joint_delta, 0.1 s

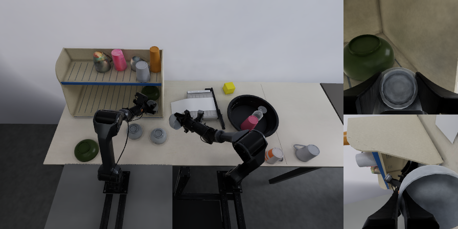R joints 38 94 -31 -13 -48 104, 316 -19 185, 68 70 -19, -21 -6 -97, 6. L joints -6 118 -53 41 -35 -22, 470 144 83, 71 -49 -50, -56 -83 0, 55. Camera -181 33 1017, 52 -2 -86, -1 -100 2

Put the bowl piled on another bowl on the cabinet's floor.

R500500500500500502494 L500500500500500500465
